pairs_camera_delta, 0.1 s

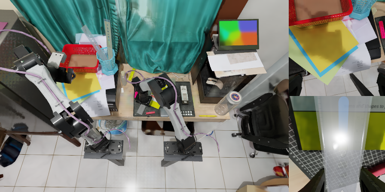R -5 57 1136, 0 49 87, 92 33 -19, 39. L -385 -105 778, 10 -8 99, 98 18 -9, 89. Camera 1081, 1 -46 -89

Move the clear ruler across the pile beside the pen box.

R: position x=-4 y=-12 z=-10 rotation rx=+1.6 ry=-0.9 rz=+0.5 grip=-7 | L: grip=+1
